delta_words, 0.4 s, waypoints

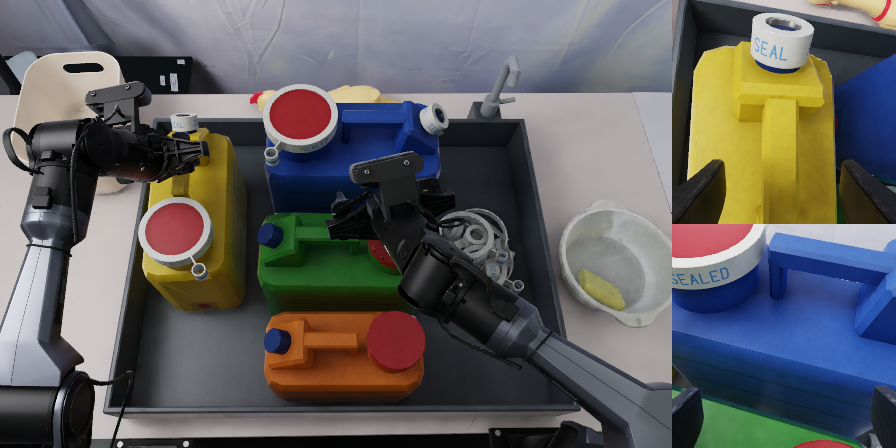R 63 625 341, -19 62 76, 96 -3 26, 90. L -231 646 403, 16 87 47, 98 -20 6, 61. Camera 920, 1 91 42, 100 -1 0

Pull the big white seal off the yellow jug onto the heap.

R left 149 down 7 near 89 tipaway 5 ccw 20 tipleft 4 open 1 L right 0 tipaway 0 open 1
